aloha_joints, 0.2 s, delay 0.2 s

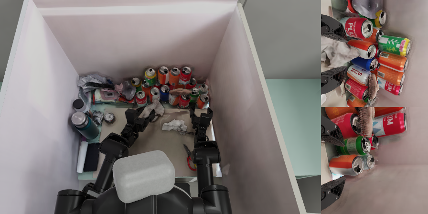R joints 5 -7 -1 -106 -12 27 -13, 555 -312 102, 91 -19 -37, -21 -98 0, 72. L joints -3 5 -20 -109 22 41 7, 535 0 121, 81 -40 -43, -34 -91 23, 56. Camera 35 -42 1292, 40 -2 -92, -2 -100 1
[-0.052, 0.086, -0.344, -1.899, 0.384, 0.718, 0.129, 0.60, 0.091, -0.115, -0.022, -1.855, -0.217, 0.464, -0.230, 0.78]

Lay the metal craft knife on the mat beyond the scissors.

[-0.177, 0.104, -0.312, -1.904, 0.192, 0.882, 0.090, 0.61, 0.091, -0.115, -0.022, -1.855, -0.217, 0.464, -0.230, 0.77]
